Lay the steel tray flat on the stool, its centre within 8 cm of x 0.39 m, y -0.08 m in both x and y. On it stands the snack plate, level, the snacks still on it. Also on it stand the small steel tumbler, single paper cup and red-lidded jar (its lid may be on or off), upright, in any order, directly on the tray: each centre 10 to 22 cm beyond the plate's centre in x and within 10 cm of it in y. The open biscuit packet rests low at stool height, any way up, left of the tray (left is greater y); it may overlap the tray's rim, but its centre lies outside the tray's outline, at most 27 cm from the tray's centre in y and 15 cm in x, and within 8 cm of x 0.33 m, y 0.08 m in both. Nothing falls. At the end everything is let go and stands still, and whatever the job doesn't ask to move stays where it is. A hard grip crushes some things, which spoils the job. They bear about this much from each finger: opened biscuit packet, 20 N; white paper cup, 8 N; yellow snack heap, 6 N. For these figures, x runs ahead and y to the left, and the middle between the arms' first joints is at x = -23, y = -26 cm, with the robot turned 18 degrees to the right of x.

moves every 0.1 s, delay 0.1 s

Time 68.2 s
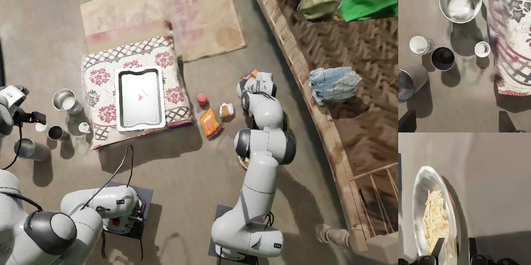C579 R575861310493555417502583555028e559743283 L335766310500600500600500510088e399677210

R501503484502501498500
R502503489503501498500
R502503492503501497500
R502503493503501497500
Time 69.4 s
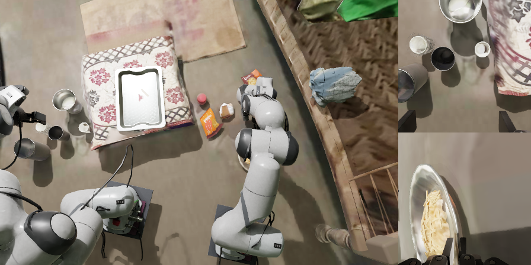C579 R575862306494557418504582557009e559737282 L335766310500600500600500510088e399677210

R500498502500500500491
R500498502
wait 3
R500490502498500500491
R500481503497500500491
R500466503496500500491
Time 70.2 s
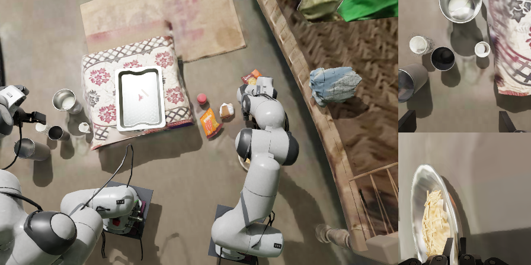C579 R576861306494557418505582557009e559736282 L335766310500600500600500510088e399677210

R499455503496500501491
R499444502496500501491
R499437500497499501491
R498451498497499501491
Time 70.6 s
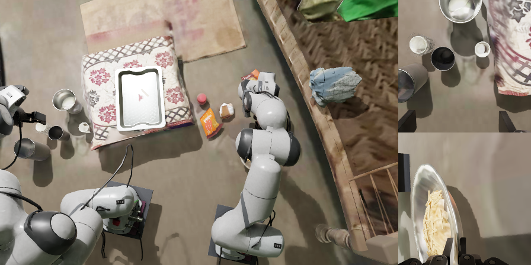C579 R576849308493556418505583556009e559731280 L335766310500600500600500510088e399677210

R498468494497499501491
R497484492497499501491
R497494491496499501491
R497497491496499501491
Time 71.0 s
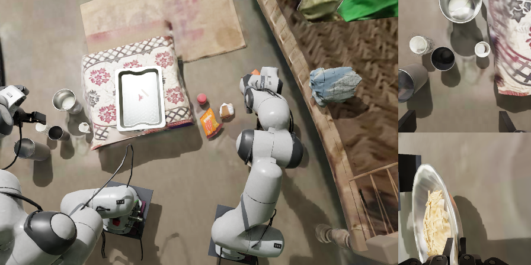C579 R576841309493557418506582556009e558726279 L335766310500600500600500510088e399677210

R497497493497499501491
R498497496
R499497498
R500497500
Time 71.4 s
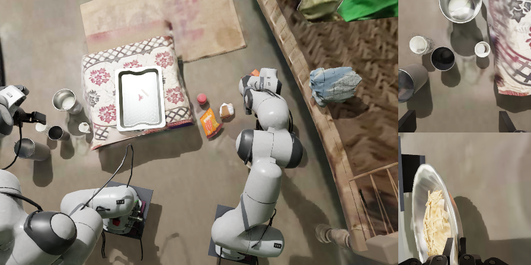C579 R575841307494555416505584554009e558725279 L335766310500600500600500510088e399677210

R501498501
R502499501
R502499502
R502499502
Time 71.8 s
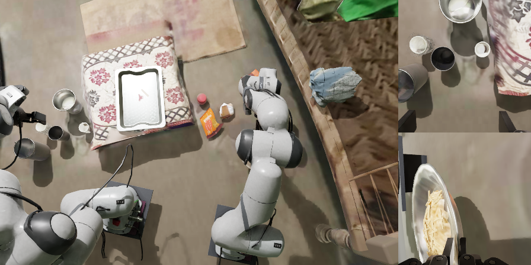C579 R575841307494554416505584554009e558725279 L335766310500600500600500510088e399677210

R501499502
R501499502
hold
hold
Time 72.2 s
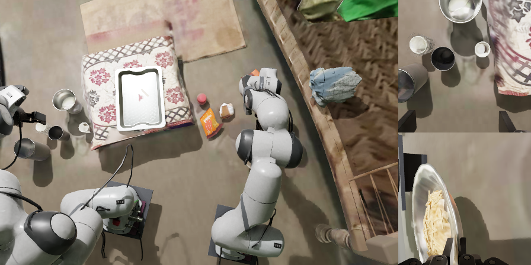C579 R576841307494554416504584554009e558725279 L335766310500600500600500510088e399677210

hold
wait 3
R491490502500503500491
R482480504500507500491
R469475508500511500491
